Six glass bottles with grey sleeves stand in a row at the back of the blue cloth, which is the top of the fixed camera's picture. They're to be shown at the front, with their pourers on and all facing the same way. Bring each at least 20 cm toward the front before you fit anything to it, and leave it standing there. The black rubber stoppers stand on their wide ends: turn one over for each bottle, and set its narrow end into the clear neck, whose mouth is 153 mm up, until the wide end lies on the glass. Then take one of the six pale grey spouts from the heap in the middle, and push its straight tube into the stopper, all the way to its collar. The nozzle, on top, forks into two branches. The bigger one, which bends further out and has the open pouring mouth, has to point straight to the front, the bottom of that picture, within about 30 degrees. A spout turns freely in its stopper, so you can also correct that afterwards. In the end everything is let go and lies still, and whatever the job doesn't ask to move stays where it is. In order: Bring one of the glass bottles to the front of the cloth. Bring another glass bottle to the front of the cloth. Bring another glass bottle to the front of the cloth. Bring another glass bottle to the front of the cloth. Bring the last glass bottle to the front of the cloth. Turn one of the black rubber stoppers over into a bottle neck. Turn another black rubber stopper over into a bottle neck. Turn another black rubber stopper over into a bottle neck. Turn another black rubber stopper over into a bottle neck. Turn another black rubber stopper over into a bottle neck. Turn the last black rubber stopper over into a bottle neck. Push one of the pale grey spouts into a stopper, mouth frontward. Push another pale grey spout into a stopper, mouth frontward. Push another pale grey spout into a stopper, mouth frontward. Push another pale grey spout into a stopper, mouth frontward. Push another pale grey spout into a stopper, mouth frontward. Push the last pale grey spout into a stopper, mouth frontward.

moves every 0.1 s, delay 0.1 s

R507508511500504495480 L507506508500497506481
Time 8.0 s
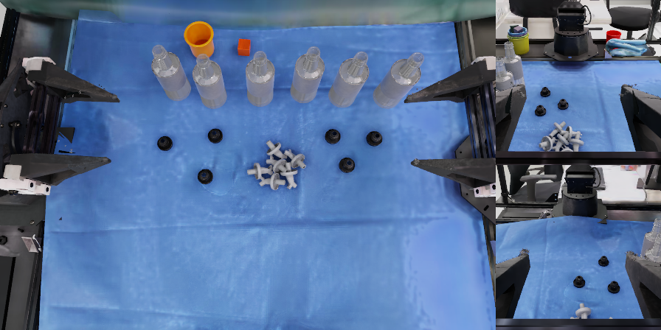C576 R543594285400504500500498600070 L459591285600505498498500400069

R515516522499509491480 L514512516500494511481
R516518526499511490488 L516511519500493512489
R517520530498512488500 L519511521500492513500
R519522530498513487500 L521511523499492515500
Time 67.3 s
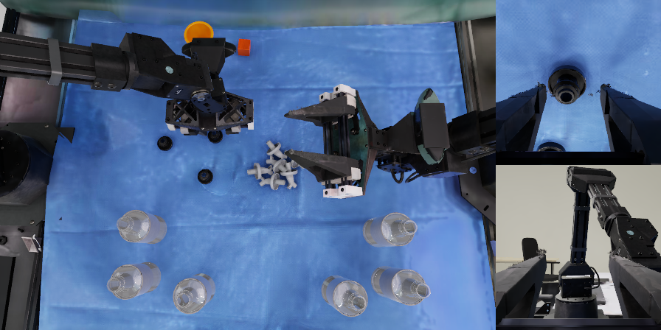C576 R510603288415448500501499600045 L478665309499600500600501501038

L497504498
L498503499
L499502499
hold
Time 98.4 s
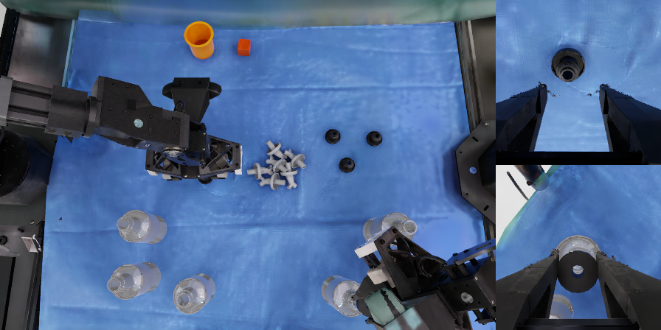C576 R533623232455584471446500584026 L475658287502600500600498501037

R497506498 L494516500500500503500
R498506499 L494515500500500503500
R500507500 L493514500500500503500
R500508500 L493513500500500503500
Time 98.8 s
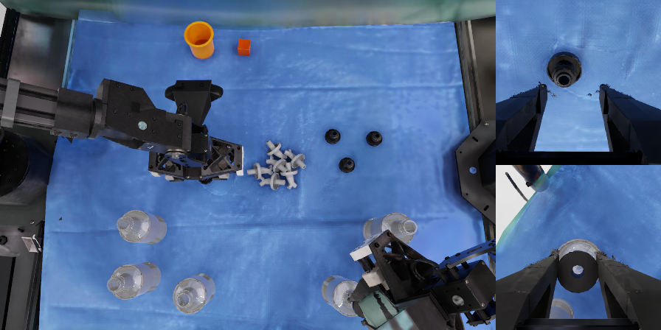C576 R532626231455584471446500584026 L475660287502600500600498501037

R500508500 L493513499500500503500
R500509500 L493513499500500503500
R500508500 L493513500500500503500
R500508500 L493513500500500503500
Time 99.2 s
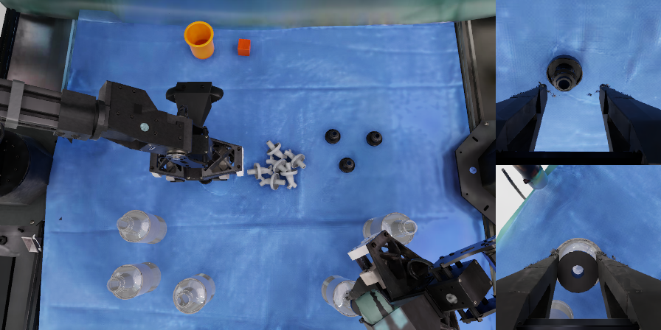C576 R532629231455584471446500584026 L475662287502600500600498501037

R500508500 L493513500500500503500
R500508500 L493513500500500503500
R500506500 L493512500500500503500
R501504501 L493512500500500503500
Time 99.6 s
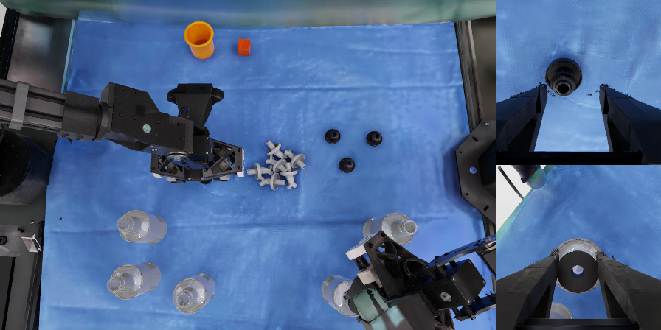C576 R532630231454584471447500584026 L475663287502600500600498501037

R501504500 L493514499500500503500
R501503501 L493513499500500503500
R501503501 L493511499500500503500
R502504501 L493509499500500503500
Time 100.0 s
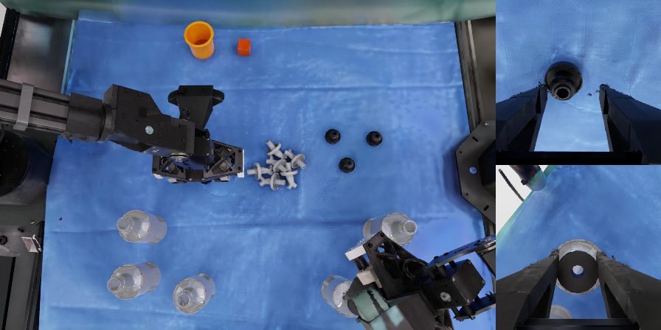C576 R532630231454584471447500585026 L475664287502600500600498501037

R501503501 L493509499500500503500
R501503501 L494506499
R501503501 L496504500
R501503501 L498502500
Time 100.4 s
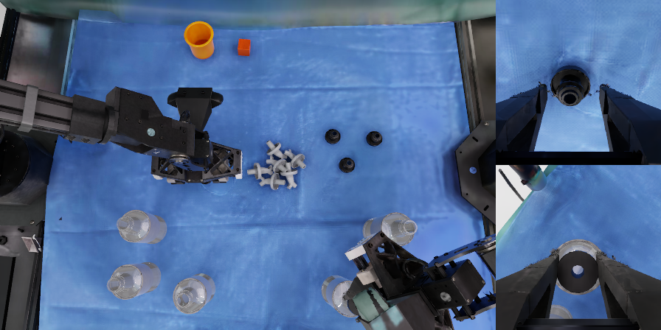C576 R532630231454584471447500585026 L474666287500600500600500501037

R501503501
R501503501
R501503501
R501501501501499499518 L500500500500500501463
R501499501501499499518 L500500500500500501463
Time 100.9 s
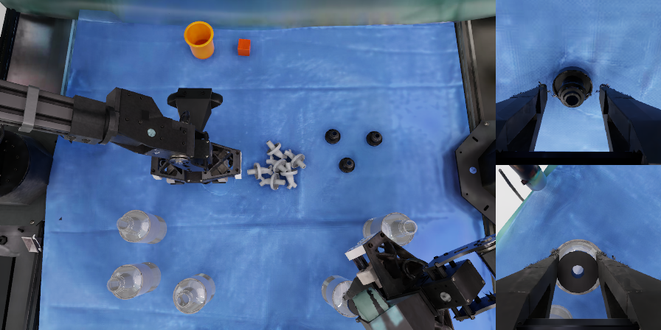C576 R532631231454584471446500584027 L473667287500600500600500501023

R501499501500500499515 L500499500500500500477
R499496500 L502498500500500499487
R500486502 L501499500500500500487
R500476505499501503500 L501499500500500500487
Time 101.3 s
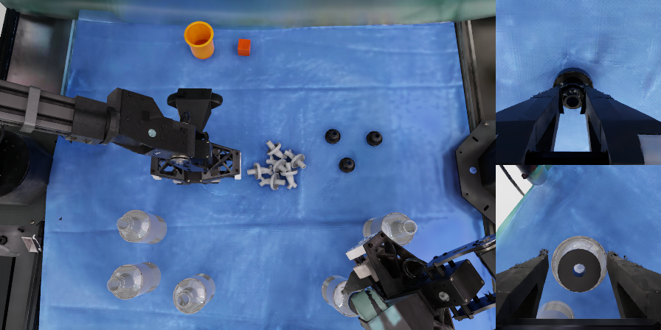C576 R533632231456585471446501584042 L473667287499600500600501501013

R497467510496502509500 L502493500
R493462513493504514500 L503488500
R490468519492506517500 L505473500500500497490
R488475522491507519500 L506460500500500494490
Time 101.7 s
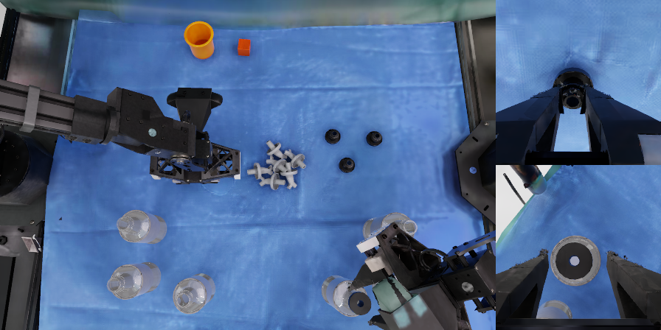C576 R533623235446578468448500586042 L473664287498600500600502501013

R490483516494506514500 L506466500500500494490
R490484517494506515500 L508471500500500489490
R489483519493506517500 L511474501500500484490
R487480524491508520500 L512474501500500480490
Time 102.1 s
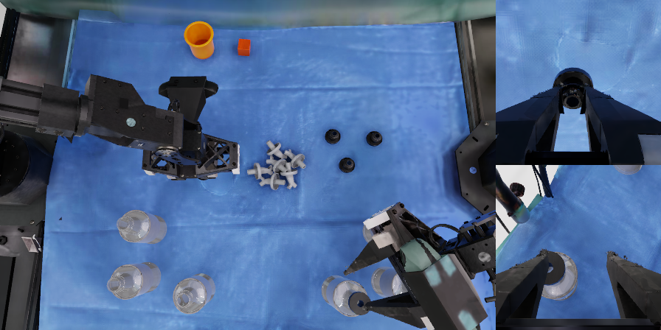C576 R530619240432565466454498589042 L475654287509600500600491501013

R486480526491509521500 L511476501501500478490
R486481527492509521500 L512477501501500477490
R487482528492509521500 L513477501501500476490
R487482529493509521500 L513477502500500477490
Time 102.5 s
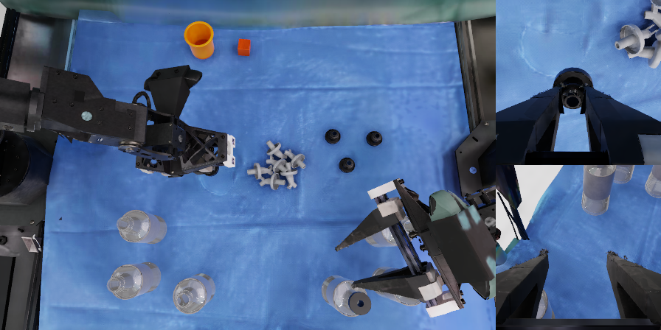C576 R525614249414541468464497593042 L480645287538592501592462501013

R487482529493509521500 L513476502500500477490
R486484530494509521500 L513475502500499477490
R486486531494509521500 L513475502500500476490
R486488532495509521500 L514475503500500476490
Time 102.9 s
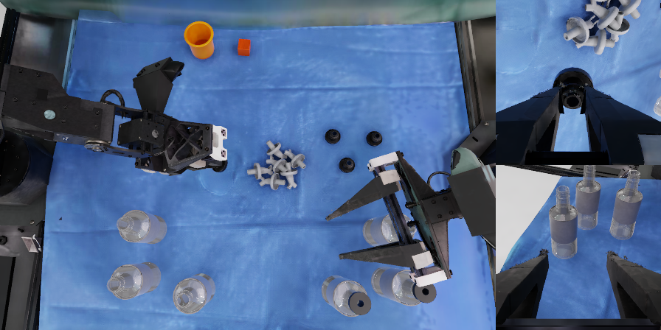C576 R522609257405519474473497596042 L484638287559581501581441501013

R486488533495509521500 L514474504501500476490
R486489533495509521500 L514473504501499477490
R487489534496509521500 L514473504501499477490
R487490535496509521500 L515472504501500477490
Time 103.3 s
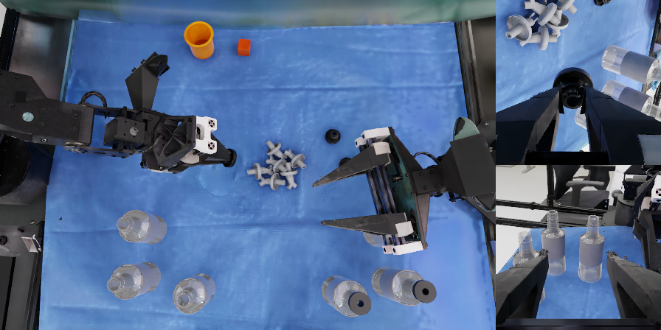C576 R517606268402494484484497599042 L489630287579562501562421501013

R488491535496508521500 L515470504501500476490
R488493534497507521500 L514470505500500476490
R487491533497507522500 L514470505500500476490
R488491530498507523500 L514471505500500477490
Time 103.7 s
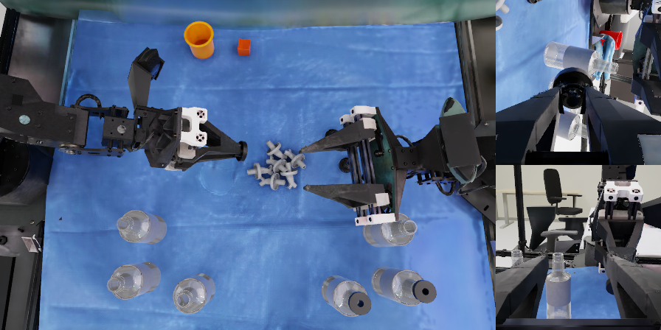C576 R513605279405471493494498600042 L494619287593537501537407501013

R490491527498506521500 L513476504500500480490
R493492520499504516500 L510483504500500485490
R495493515499503511500 L508486504500500488490
R497493510500501508500 L507489504501499490490
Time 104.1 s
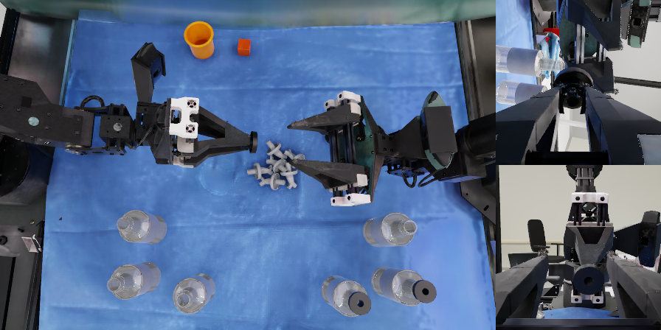C576 R510604286412453499499499600042 L499611287599516500516401502013

R498494508500501506500 L506490504501499491490
R498494508500501505500 L506491504501500492490
R498494506499501504500 L505491503501500492490
R499494506499501504500 L505493504500500494490
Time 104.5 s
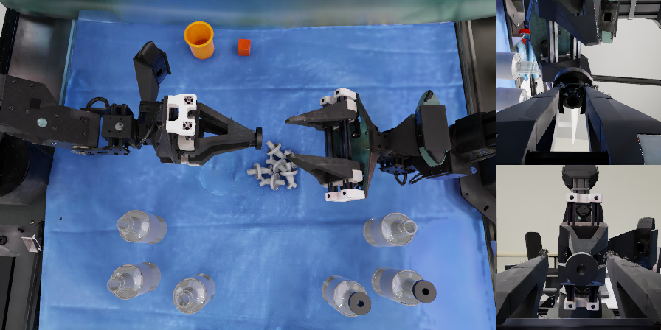C576 R510604287413450499499499600042 L500608287600509499509400502013

R499495506499501503500 L505493504500499494490
R499494505 L505492504501499494490
R499494505 L505490504501499493490
R499494505 L505492503501500495490
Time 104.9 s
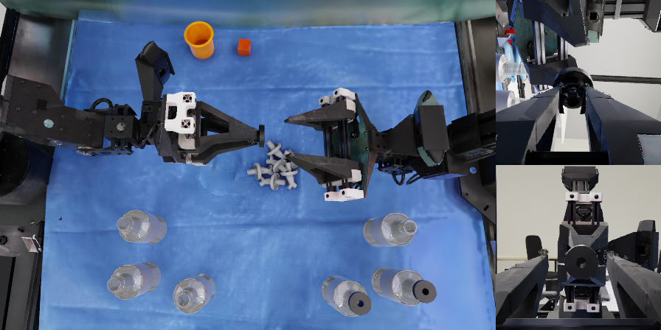C576 R510604287414449499499499600042 L501606288600503499503400502013

R500496504 L504494504501500496490
R500496502 L503496504
R500497500 L503497504
R500498500 L503497504
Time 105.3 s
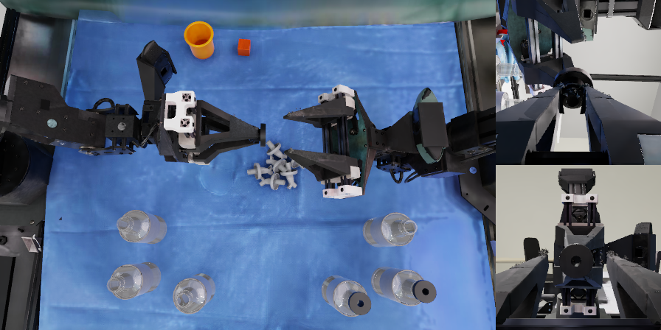C576 R510604288415448500500500600042 L501606288600501499501400502013

L502497504
L502496503
L501498502
hold
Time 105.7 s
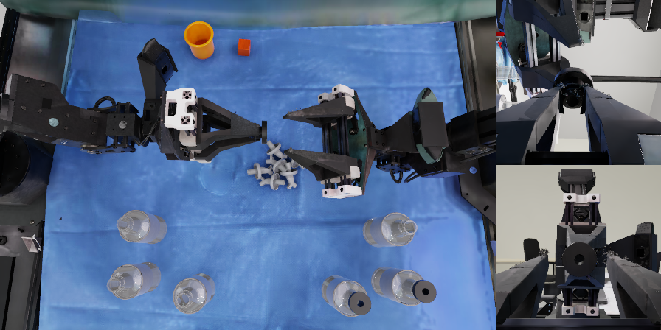C576 R510604288415448500500500600042 L501605288600500499500400502013

hold
hold
R493499500
R487499501
R485501501
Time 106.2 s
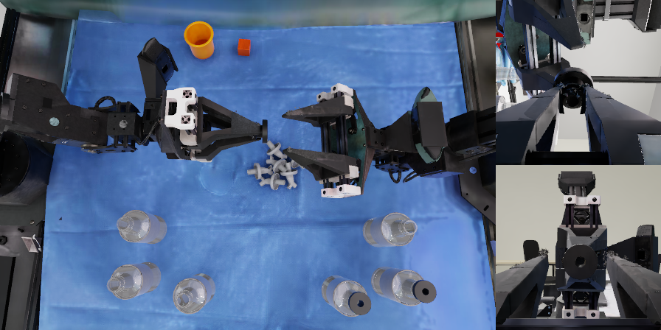C576 R508602288415447500500500600042 L502605289600500499500400502013

R486504501
R488505500
R489506500
R489506500
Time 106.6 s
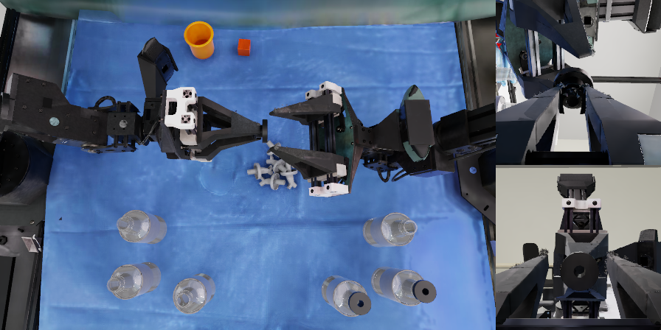C576 R504601288416446500500500600042 L502605289600500499500400502013

R491506500
R492506500
R492506500
R494506500
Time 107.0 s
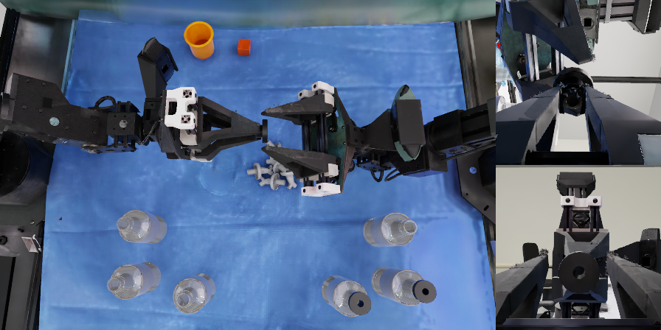C576 R502602288416446500500500600042 L502605289600500499500400502013

R496506500
R497506500500500498460
R497506500500500498460
R498505500501500499471
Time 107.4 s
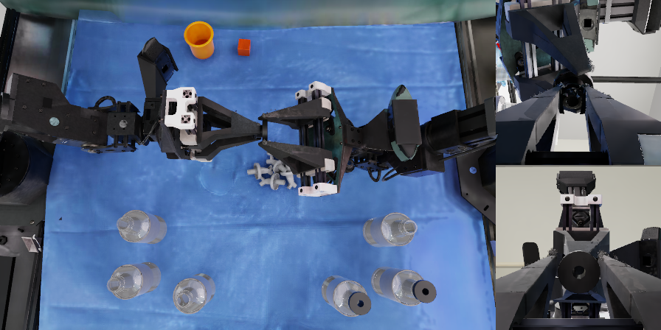C576 R501602288415447500501500600026 L502605289600500499500400501013

R498505500501500499475
R498505499500500499475
R498505500500500498475
R498504499
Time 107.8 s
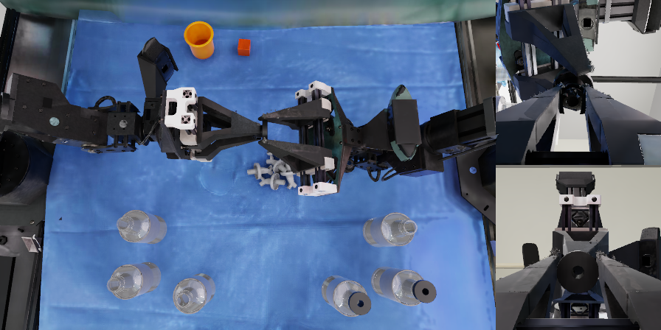C576 R502602288416446500500500600026 L502605289600500499500400501013

R498504499
R498504499
R498504499
R498504499
R498504499
R498504499
R498504499
R498504499 L500500499500500500531
R498504499 L500500499500500500531
R499504499 L500500499500500500524
L500499499500500500505
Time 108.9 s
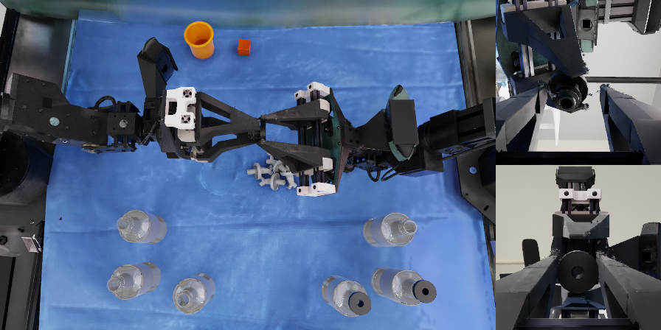C576 R501603288415448500500500600026 L502605289600500500500400501042

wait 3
L499500499
R501500500 L498500499
R510500499500500499490 L488500499501500500500
R519500498501500498490 L479498500502500499500
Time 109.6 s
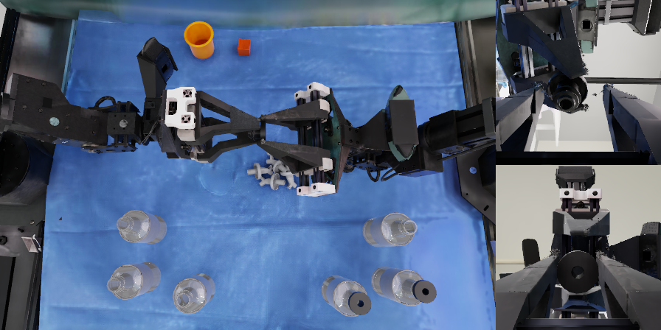C576 R501603288415448500500500600026 L501605289600500500500400501042

R526499494501500491490 L478497500508500497500
R529498491501499486490 L482494500512500494500
R529500487501498481490 L490495500516499493500
R527502483501498478490 L496494500518499492500
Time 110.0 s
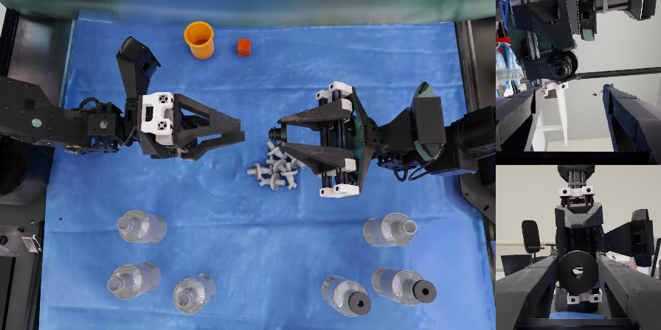C576 R510603287408460500500499600026 L495603288600494500494401487042

R527505482501497477490 L499495501519498492500
R528507482501497477490 L500498500519498493500
R529509483502496477490 L501499500519497493500
R529510482502496478490 L501500500518497493500
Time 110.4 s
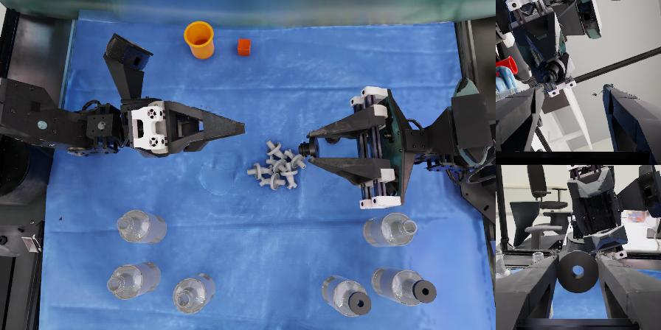C576 R518603281401486496496497600026 L495600288599484499485409462042

R529510482502495478490 L501500500518496492500
R529512481502494478490 L501500500519496492500
R528512482502494479490 L501501500519496493500
R528513482503494479490 L501501500518495493500
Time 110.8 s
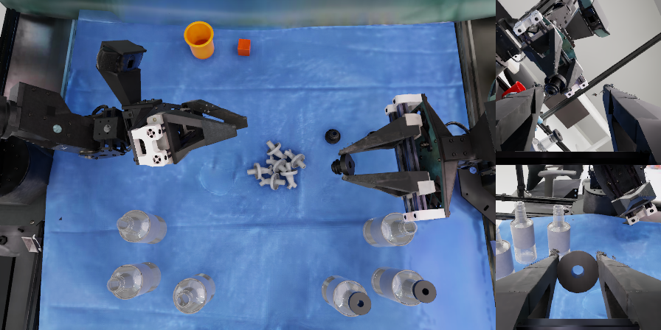C576 R528605276401510490490497599026 L496599288597475499480422440042

R527513482503493478490 L502501501518494493500
R527513481503493477490 L502500500518494492500
R525509483503493478490 L502500499518494493500
R524507482504493478490 L502501499518494493500
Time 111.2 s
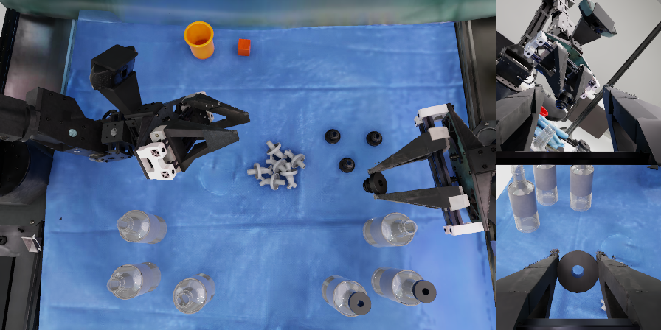C576 R538610270408537484481496598026 L496599288594467499479441422042

R522507483504492478490 L502502500518493493500
R521506484504492478490 L502503500517493492500
R520507485504493478490 L502505500517492493500
R520506485504493478490 L502505499517492493500
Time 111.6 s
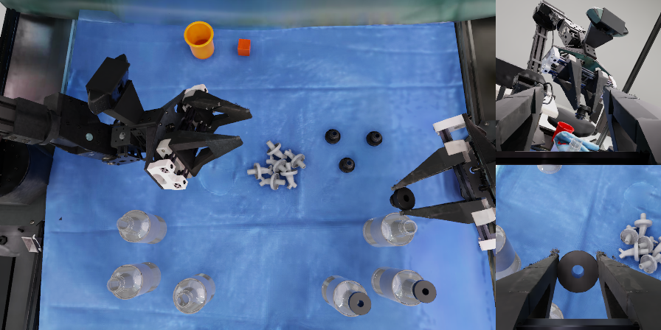C576 R546613266423560480472497596026 L497599289591459500483463408042

R519507486505493477490 L502506499517491493500
R516506487505493478490 L501505500516492493500
R510504491503495485490 L501504500510495496500
R506506492503496489490 L500504501508495496500
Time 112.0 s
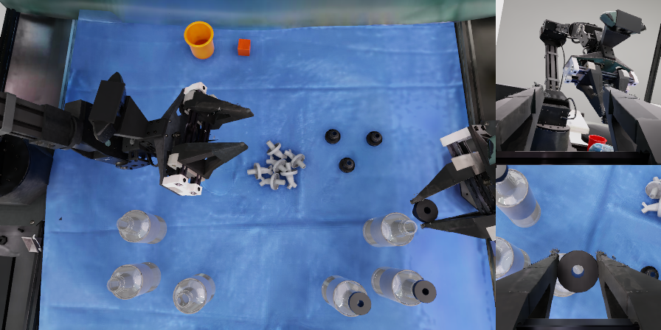C576 R552615262441578479465499594026 L498601288588453500491484402042

R504507493502497491490 L500505501508495496500
R504508493502497492490 L500505500507495497500
R502506494501498494490 L500504500506496498500
R500505495501498496490 L500503500504497498500
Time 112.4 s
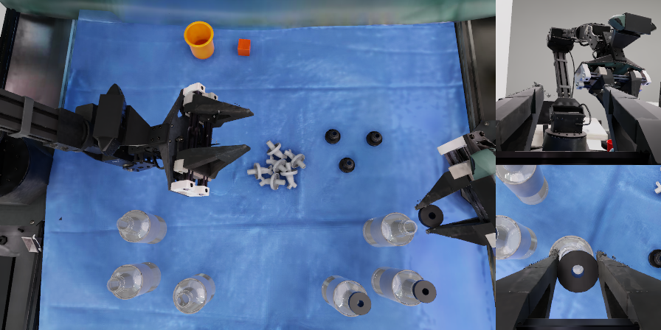C576 R554618261449583479462500593026 L498602288586449500497494400042

R499506495500499497490 L500503500503498498500
R499507495 L500503500503498498500
R499507495 L500502500
R499506496
